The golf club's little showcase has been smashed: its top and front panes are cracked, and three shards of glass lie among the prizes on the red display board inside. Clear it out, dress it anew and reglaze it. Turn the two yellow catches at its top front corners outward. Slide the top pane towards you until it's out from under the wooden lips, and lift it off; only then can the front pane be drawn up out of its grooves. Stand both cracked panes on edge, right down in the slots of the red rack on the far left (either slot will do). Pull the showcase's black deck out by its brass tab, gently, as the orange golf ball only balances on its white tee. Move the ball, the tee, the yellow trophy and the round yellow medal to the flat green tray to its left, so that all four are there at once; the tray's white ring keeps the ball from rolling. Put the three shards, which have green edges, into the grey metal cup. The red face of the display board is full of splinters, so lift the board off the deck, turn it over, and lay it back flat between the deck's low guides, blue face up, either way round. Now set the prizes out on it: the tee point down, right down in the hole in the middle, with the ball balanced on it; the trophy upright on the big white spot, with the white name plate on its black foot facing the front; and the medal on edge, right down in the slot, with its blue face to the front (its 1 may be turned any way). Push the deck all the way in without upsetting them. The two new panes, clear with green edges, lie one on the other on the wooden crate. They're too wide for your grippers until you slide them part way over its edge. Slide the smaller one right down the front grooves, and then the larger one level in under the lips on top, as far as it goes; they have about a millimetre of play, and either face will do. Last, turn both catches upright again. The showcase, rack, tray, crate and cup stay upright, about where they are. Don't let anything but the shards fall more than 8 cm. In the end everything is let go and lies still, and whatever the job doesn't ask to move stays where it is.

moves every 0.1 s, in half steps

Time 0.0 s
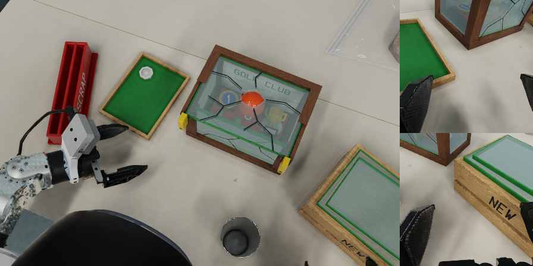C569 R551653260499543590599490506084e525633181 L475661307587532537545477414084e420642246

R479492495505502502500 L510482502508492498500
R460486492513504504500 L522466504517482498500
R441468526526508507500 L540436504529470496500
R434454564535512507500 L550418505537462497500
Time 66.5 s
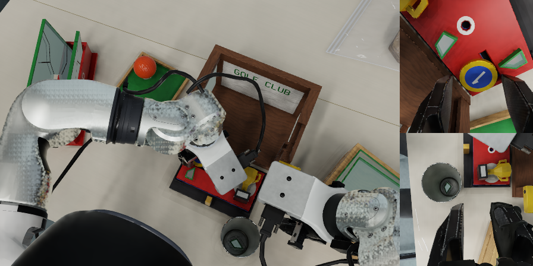C569 R530636276460589522546499589027e560592225 L502665303500600500417501445046e459606298

R571438540496544497500
R559446535496536497500
R543464522496526497500
R529476516498518496500
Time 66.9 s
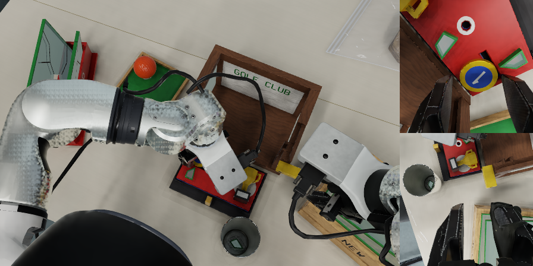C569 R539628281466590527562500578027e558589227 L502665303500600501416501445046e459606298

R515488508499510498500
R505492506
R502494504
R500494504
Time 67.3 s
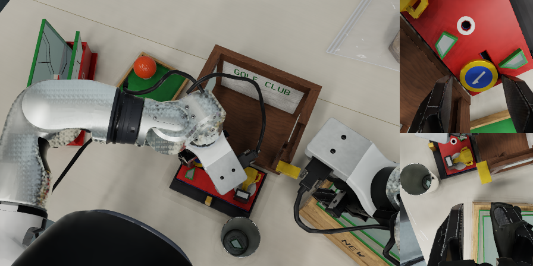C569 R540628282467591527565501576027e558588227 L502665303500600501416501445046e459606298

R500494504
R500494504
R499494503
R499496503
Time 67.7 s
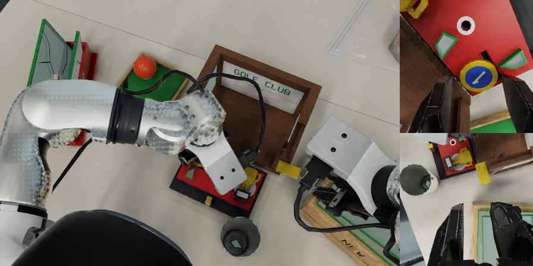C569 R540627282468590528565500576027e558588228 L502665303500600501416501445046e459606298

hold
hold
hold
hold
R500500500500500500508 L500500500498500501480
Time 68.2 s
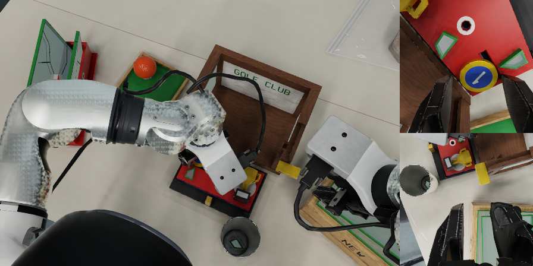C569 R540627282468590528565500576028e558588228 L502665303500600500416500445042e459606298

R500500500500500500508 L500500500498500501480
R500500500500500500505 L503500501499502498489
L502500499499502498493
L502500499499500498492
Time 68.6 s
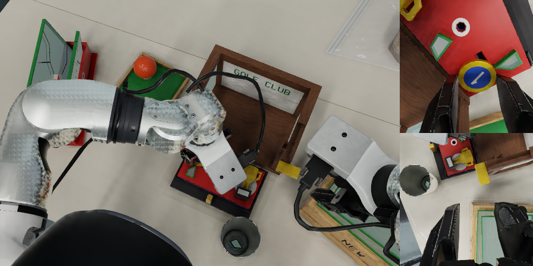C569 R540627282468590528565500576034e558588228 L502665303500600500416500445035e459606298

L502500499499500498492
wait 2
L500488500
L500476500
L500464500
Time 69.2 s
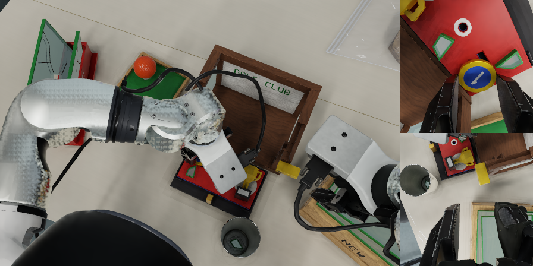C569 R540627282468590528565500576034e558588228 L502663303501600500416501446035e458605298

L501456502
L492446484490492503490
L482438469480484506490
L466410448463470506490
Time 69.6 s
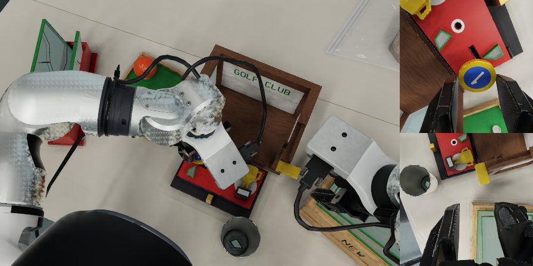C569 R540627282468590528565500576034e558588228 L500655301500600493420496441035e456600298

L454388434450458508490
R481502512499492498500 L435400480457440504490e442438488
R462506522497484495500 L423426529471430504490e432448482
R439534539494476489500 L415468579488424504490
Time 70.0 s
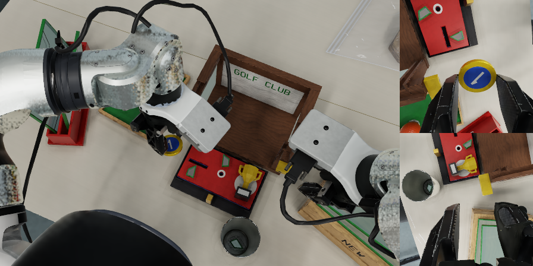C569 R535628285467591524559500581034e557589233 L489640301505597474446481418035e447592296

R429562546494472488500 L420494603500424504490
R427578550493470486500 L434520611512420505490
R432582547495472487500 L443536611519416506490
R441582547495476487500 L456554597522412507490
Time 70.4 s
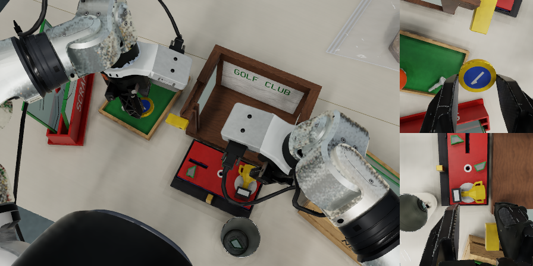C569 R520641293470594513541500591034e550593248 L478645319512598484490485402035e443595296

R443584546495476487500 L465564588524408508490
R454576538496480488500 L481566571522414507490
R476566528500488491500 L488562563519418506490
R495546516499496494500 L500554552514432509490
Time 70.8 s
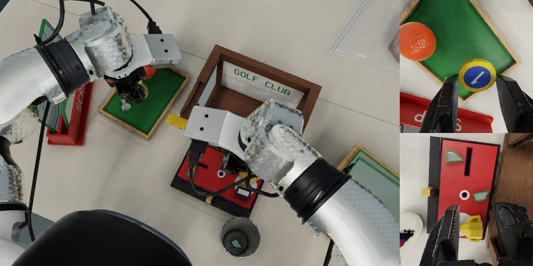C569 R512654299473596508530501595034e542600257 L474659331510600503538499408035e448603298

R496530509500496496500 L506552542506444511490
R500516504 L517540525497468515490
R503508501 L517530516490482519490
R503504501 L506520512494494514490
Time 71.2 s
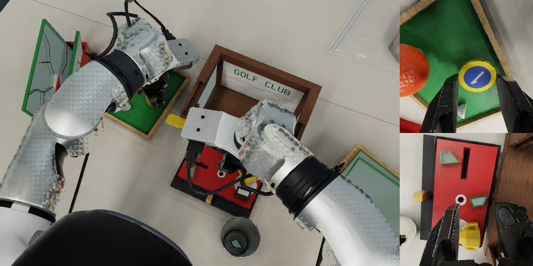C569 R511656300474596508530500596034e541601259 L481669333502600499552498415035e465610296

L480508522504492512490
L474504518505494504490
L488506511
L494500510
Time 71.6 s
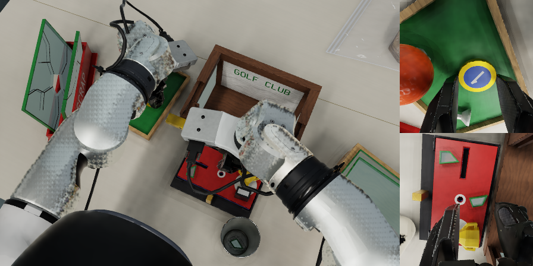C569 R512657300475596508529500596034e541601259 L479671334501600499555499417035e471613294

L496496509
L495496507
L497496506
L497496506
L497496506
L497496506
L497496506
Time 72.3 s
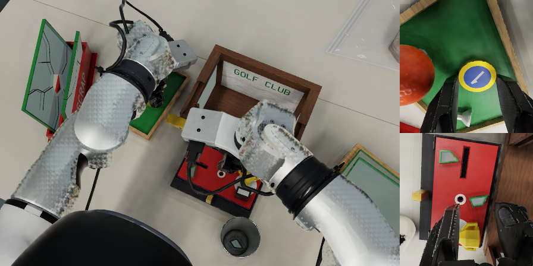C569 R512657300475596507529500596034e541602259 L479671334501600500555499416035e471613294

L498496505
L498496505
L497496504
L497498504
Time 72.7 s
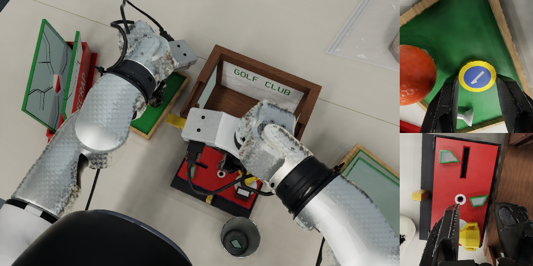C569 R512657300475596507529500596034e541602259 L479671334500600501554501416035e471613294

hold
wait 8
R501516502 L500500500500500500514
R501532506 L500500500500500500514
R501538506 L500500500500500500510
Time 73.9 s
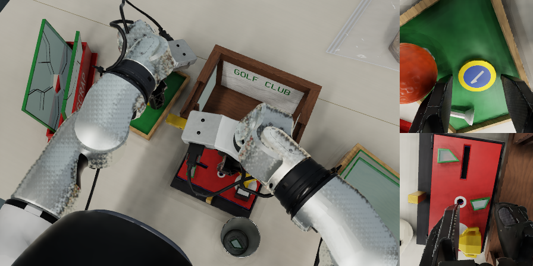C569 R511660300474596507529501596034e540604259 L478671334500600501554501416046e471613294

R504536507501500502500
R502522504 L500484500
R499508503 L500468500
L499458498
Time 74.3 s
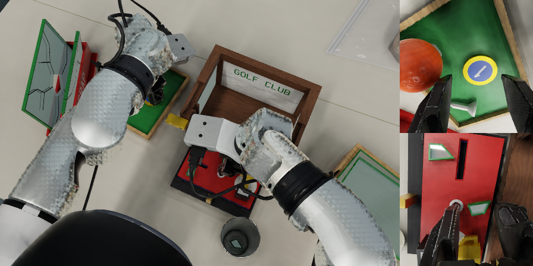C569 R512664301474596507529501596034e540606259 L478667336499600502555502417047e469611295

L502458495
L509470466502514490500
L509482448503522480500
L521478410505540466500
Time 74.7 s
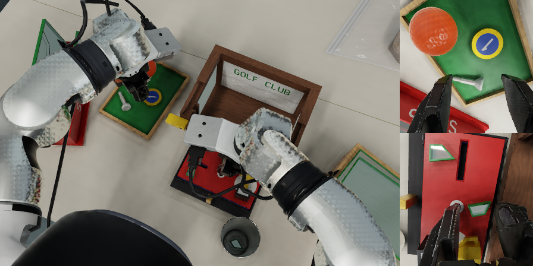C569 R512664301474596507529501596034e540606259 L472662333503600505552503415047e451606298

L523470398510546459500
L533448395516552449500
L545434395519554445500
L554428422516544453500
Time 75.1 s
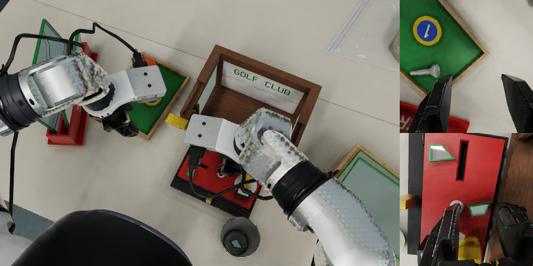C569 R512664301474596507529501596034e540606259 L473657316527596507529499404047e430608292

L562428445515536463500e467474479
L550448470508522476500e490476494
L529468478502512486500
L518490482496506493500
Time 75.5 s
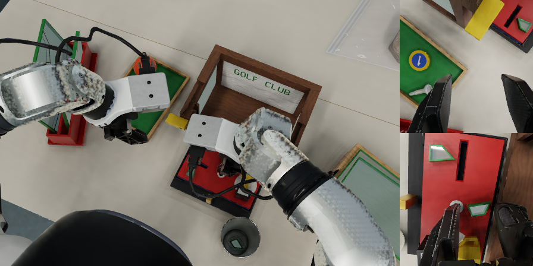C569 R512664301474596507529501596034e540606259 L480649311540591508518501402047e427605290

L510492493
L506494495
L509494495
L509494495
